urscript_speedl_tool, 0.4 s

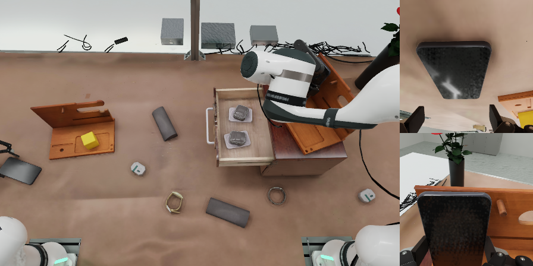R 408 689 563, 78 55 31, 38 -1 -92, 79. L -733 970 326, 70 67 -24, 32 0 95, 88. Camera 1021, 2 89 45, 100 -2 0

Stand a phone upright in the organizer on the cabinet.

speedl(in_tool([-0.001, 0.000, 0.002, -0.02, -0.01, 0.00]), a=5) # right
rq_move(141) # right
speedl(in_tool([0.000, 0.001, 0.000, 0.00, 0.00, 0.00]), a=5) # left
rq_move(0) # left
